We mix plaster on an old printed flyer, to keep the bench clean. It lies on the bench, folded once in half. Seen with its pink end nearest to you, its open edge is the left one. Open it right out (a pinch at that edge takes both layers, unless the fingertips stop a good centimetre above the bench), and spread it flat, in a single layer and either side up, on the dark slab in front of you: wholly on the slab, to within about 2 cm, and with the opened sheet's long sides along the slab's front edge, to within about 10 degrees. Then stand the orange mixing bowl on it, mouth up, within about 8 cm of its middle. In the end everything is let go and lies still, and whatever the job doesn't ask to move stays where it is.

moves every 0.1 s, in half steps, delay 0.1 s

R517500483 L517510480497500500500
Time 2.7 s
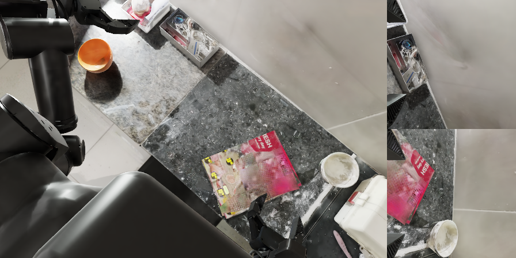C580 R562694228546556569582504443103e485624119 L462661358575558533539502408103e417657259

R534500467 L536520460494500500500
R559502443e550482463 L561534430489502500489e488500447
R573504429e564476454 L574542412487502501489e480496439
R582504421 L578548399486506503484
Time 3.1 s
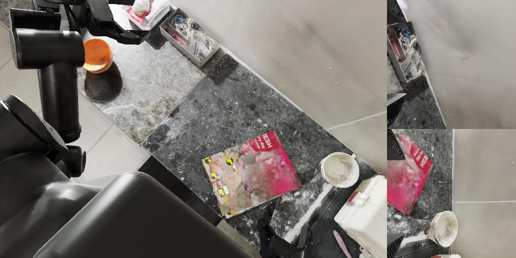C580 R570693221545555570582506442103e489622116 L471666349575559531540498408100e418657253

R580504422 L581548399484504501489
R582502421 L581546402484504501487
R582502421e541486479 L582544401486504500491e488490450
R565502440e537488484 L581544402486504500487e477488459
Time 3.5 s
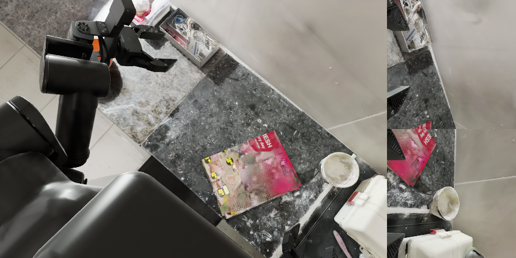C580 R585694206545555570582505443103e497619111 L487675331574562524539489408084e418656241

R543502458 L577548398484504501491
R520502481 L581546399484504501488
R509500492 L582544398484504501491
L582540401486504500487
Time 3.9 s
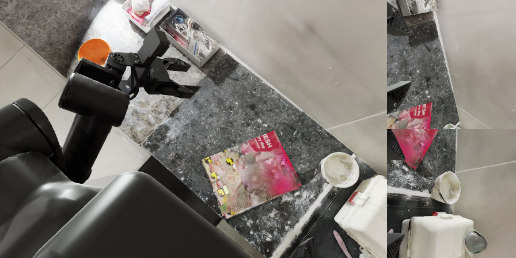C580 R593694199546556569582504443103e501618109 L502684312574565517538481410071e416655233

L579540401484504498491
L577544401484504501487
L577546404484504501491
L577542404486506503488
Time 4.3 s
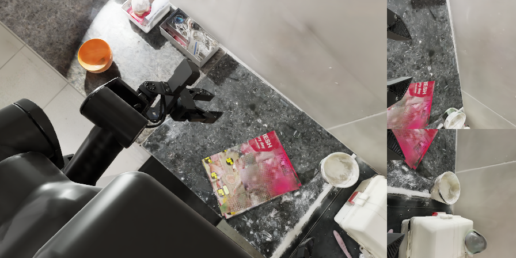C580 R593694199546556569582504443103e501618109 L519693293574567510537471412057e417654231

L572538408487506504492
L569532408487506507489
L565532409489508511492
L564526413490510515490
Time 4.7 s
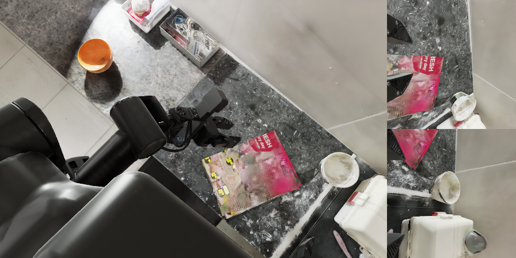C580 R593694199546556569582504443103e501618109 L532701274571571501536465414045e421655233

L559524415491512517493
L555520422493512518492
L551520420491512522494
L548518426494514525493
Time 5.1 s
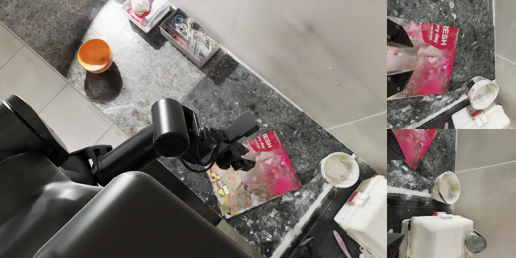C580 R593694199546556569582504443103e501618109 L543707254560580490535462414036e432658242

L545518429495516527495
L545516429495518527493
L542518429494518528495
L542522431495516527493
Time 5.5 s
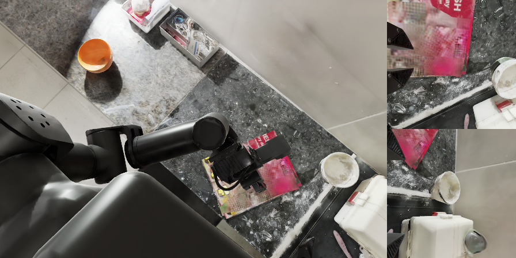C580 R593694199546556569582504443103e501618109 L551710237541588478533463413029e449656257

L541526438498516527495
L529546464503514520500e596436585
L520564495510510510500
L507556507507504504500
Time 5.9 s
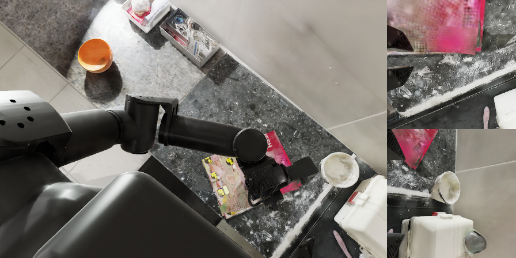C580 R593694199546556569582504443103e501618109 L557717222524592470532463413024e468647273

L501540516507502502500
L501520510
L499508504
hold
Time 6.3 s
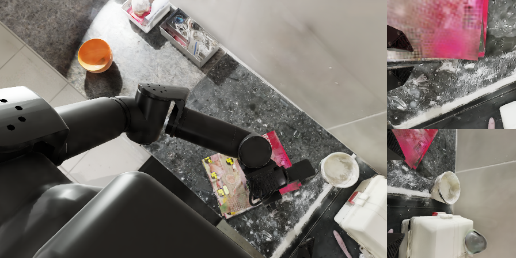C580 R593694199546556569582504443103e501618109 L558724224523593472531466411023e472643277

hold
hold
L499504501
L499508501
L496516501
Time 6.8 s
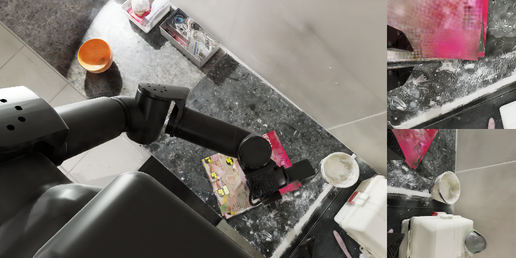C580 R593694199546556569582504443103e501618109 L558725223523593472531466411023e472643277

L496520501
L494518500
L496512501
L497508503501500501476
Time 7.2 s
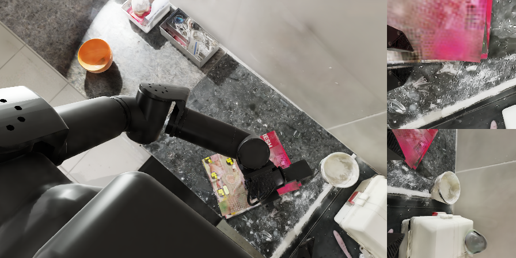C580 R593694199546556569582504443103e501618109 L557727223523593472531465412023e473642277

L497508503501500501476e506494506
L496508501501502501484
L497504500
L499502504
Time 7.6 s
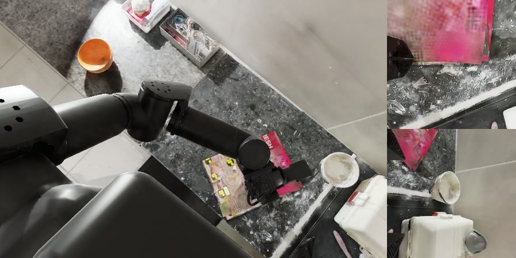C580 R593694199546556569582504443103e501618109 L557728223522593472531466411000e473641278

hold
hold
L499490501
L500476500499500499500
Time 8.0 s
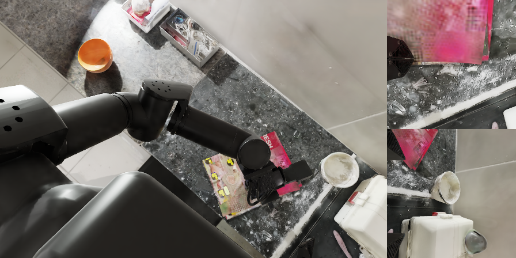C580 R593694199546556569582504443103e501618109 L557728223522593472531466411000e473641278

L511454506497494497500
L522438515494488497500
L536426532493478496500
L546420547494470497500
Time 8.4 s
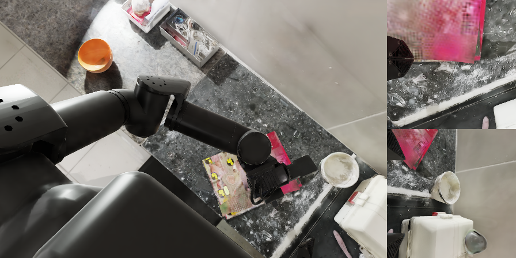C580 R593694199546556569582504443103e501618109 L559719226524593472536465414000e472641281

L546422559493464496500
L541426563493462496500
L524432571493464496500
L514430572494466494500
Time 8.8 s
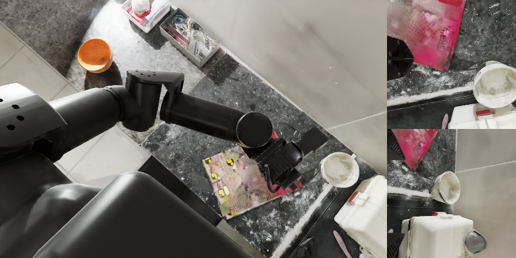C580 R593694199546556569582504443103e501618109 L567704239533592477556462426000e468641285

L499446557496476496500e470494538
L491462534494488497500e475488538
L493482518
L500492506
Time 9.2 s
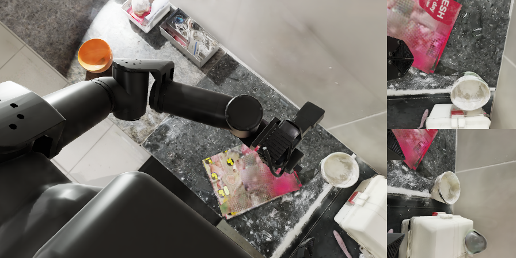C580 R593694199546556569582504443103e501618109 L567695250538590480565459436000e463641290

L503494497
L503494497
L503496497
L501496499
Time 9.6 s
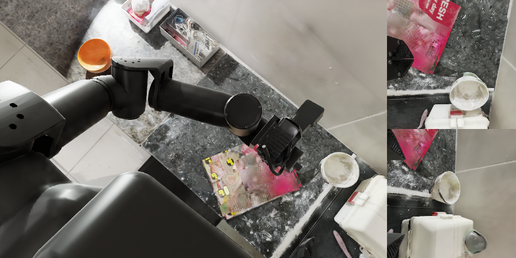C580 R593694199546556569582504443103e501618109 L567695250538590480565458437000e462641291

hold
hold
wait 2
L495516480503508500514
L488534462504518501509
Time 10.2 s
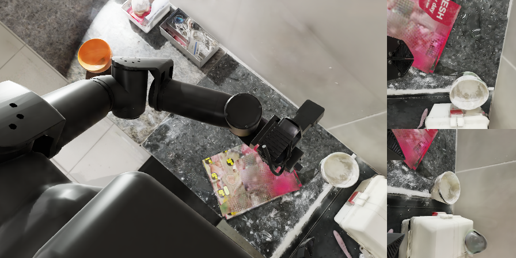C580 R593694199546556569582504443103e501618109 L567695249538590479564458436001e463641291

L477558436506530503519
L474572425507536504514
L469578416507540504511
L469576416507540504505e543488475
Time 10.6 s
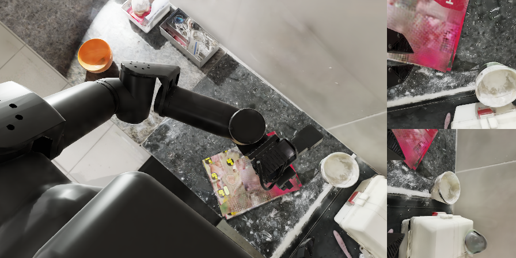C580 R593694199546556569582504443103e501618109 L563706236532591475550461422018e466640288

L473574429507534504500e543488472
L480572445507528504500
L488566470504516504500
L495562489501506501500
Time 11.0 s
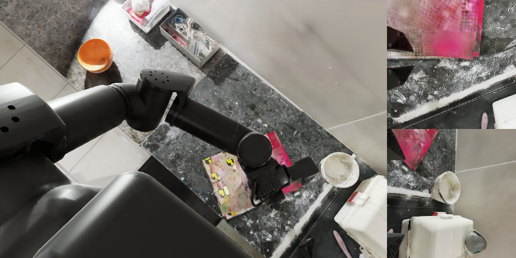C580 R593694199546556569582504443103e501618109 L558720223524593472533465412021e473639282

L497542500
L493528498
L496514496
L494514497
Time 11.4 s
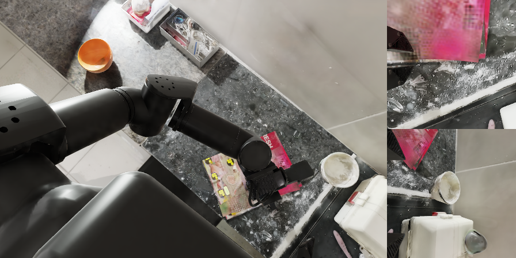C580 R593694199546556569582504443103e501618109 L559727222524593472531465412021e475639280

L492514500
L491512503
L490512504
L490512504
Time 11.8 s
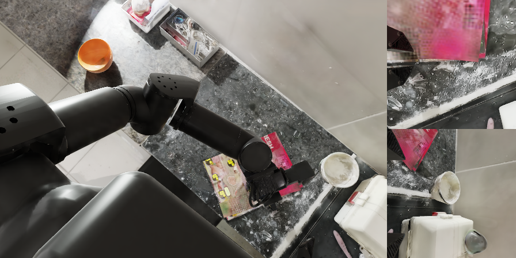C580 R593694199546556569582504443103e501618109 L559727222524593471531464412022e476638280

L489512503
L489512503
L489512503
L489512503
L489512503
L489512503
L489512503
L489512503
L489512503
L490510504
L489508505
L487510507504502504500
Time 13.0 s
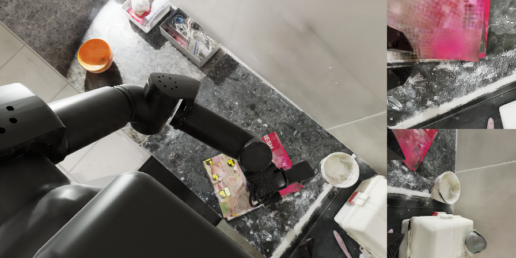C580 R593694199546556569582504443103e501618109 L559727222524593471531464412022e476638281

L489510508506502506500
L491510508504502504500
L493510507
L493510507
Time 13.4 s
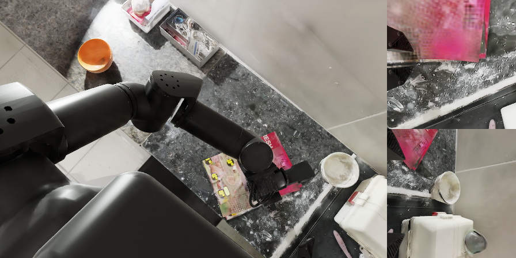C580 R593694199546556569582504443103e501618109 L559727222523593472531466412022e477637281

L494510506
L494510506
L494508506
L494508506
L494508506
L494508506
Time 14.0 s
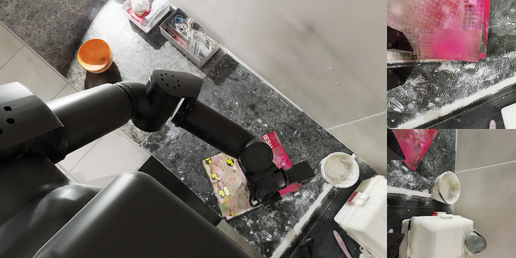C580 R593694199546556569582504443103e501618109 L558727222523593472531466411021e477636282

L494508506
L494508506
L496508504
L496508504
L494508503
L494508503
L499502501500500500500
L501494499499498499500
L501496501499502499500
L499498504499506499500
L500498503501506499478
L501498501500502500478
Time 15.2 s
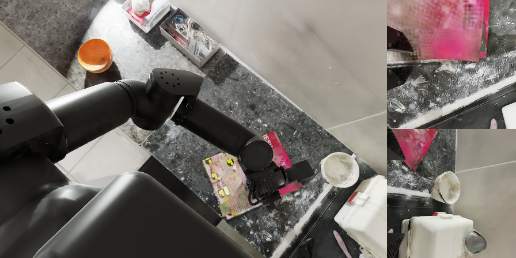C580 R593694199546556569582504443103e501618109 L558727223523593471529465411018e477636282

L501498499500500500486
L503496497499500499492
L503496494499500499492
L503496494499500499492
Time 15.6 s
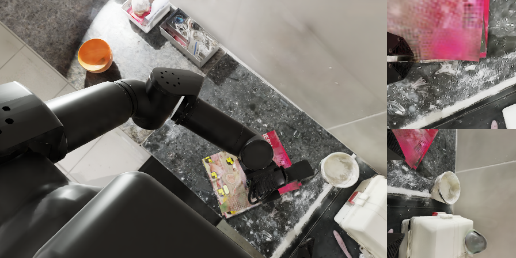C580 R593694199546556569582504443103e501618109 L558727224523593472529466411008e478636283

L501496496
hold
hold
hold
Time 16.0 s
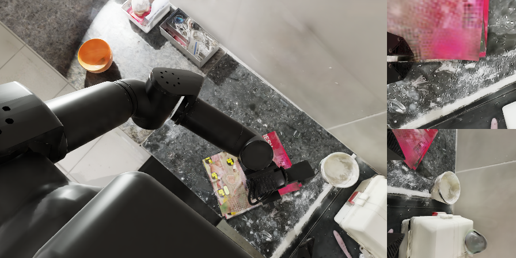C580 R593694199546556569582504443103e501618109 L558727223523593471529465411008e477636283

hold
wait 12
L501488501
L501474501500500503492
L511454509497496503492
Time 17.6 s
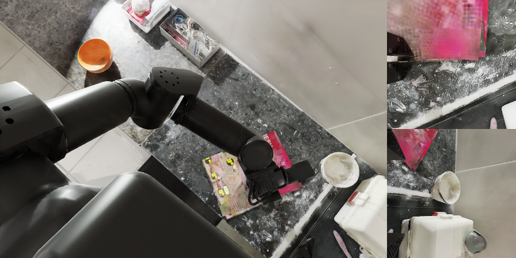C580 R593694199546556569582504443103e501618109 L558725223522593471529466411008e477636283

L522440517496490499492
L538430539496478496492
L544426554496468496492
L546426567496462499492
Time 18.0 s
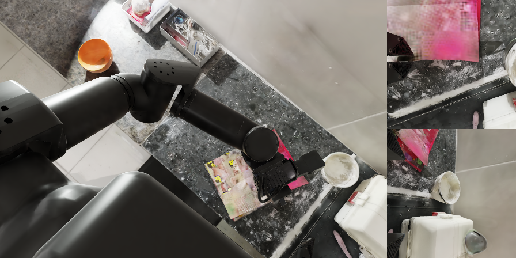C580 R593694199546556569582504443103e501618109 L563713228526592472539463416008e476634287

L538432571494462497492
L526434575496462496492
L510436579494464497492
L496452557494476497492
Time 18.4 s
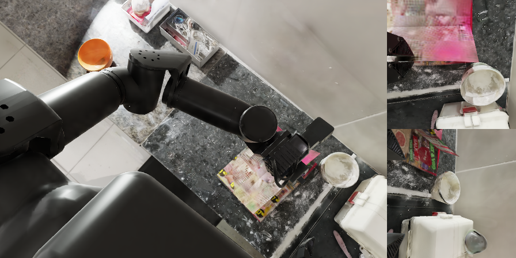C580 R593694199546556569582504443103e501618109 L570699244535591478560460430008e470635292

L488468539497486497492
L488486514
L496496504
hold
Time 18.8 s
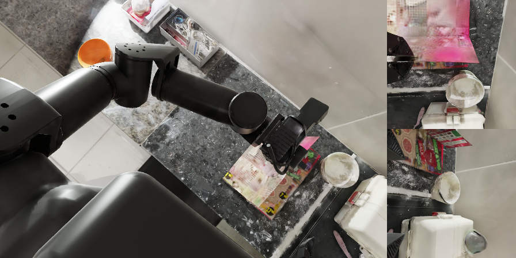C580 R593694199546556569582504443103e501618109 L569693251539590480565458437008e465635296

hold
hold
hold
L483486514
L467470529497500497492
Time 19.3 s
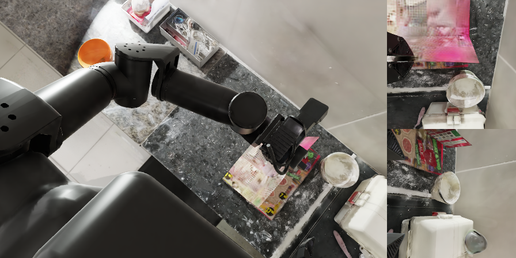C580 R593694199546556569582504443103e501618109 L568693251538590480565458437008e463635297

L445458556496498496492
L425456572496498496492
L417466584496496493492
L414478586496494493492
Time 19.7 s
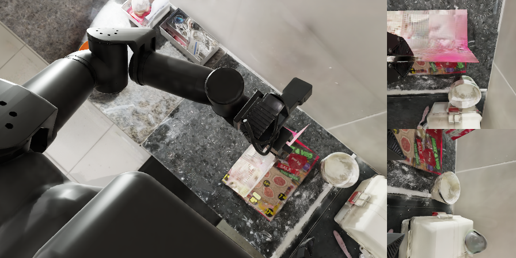C580 R593694199546556569582504443103e501618109 L557684261541588477564454439008e450633305

L407494588
L408500589
L409508588503496503492
L409516588506494506492
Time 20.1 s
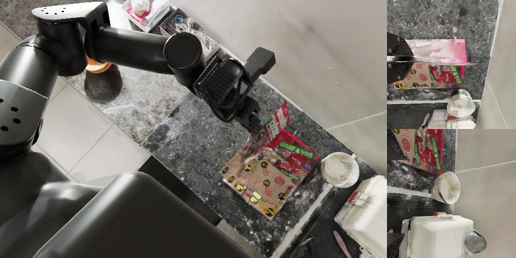C580 R593694199546556569582504443103e501618109 L539682277544587476564451441008e429627312

L411530583506494509492e419470503
L412540582506494509492e426474499
L418558576506496506492
L420570572507496507492
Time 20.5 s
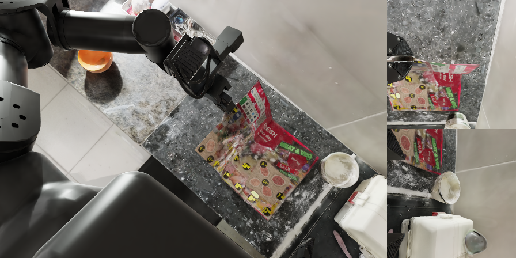C580 R593694199546556569582504443103e501618109 L522688293541589480567456441008e414621314

L425582564506496509493
L433590557504498507493
L438602546503498509493
L447608537504498510493
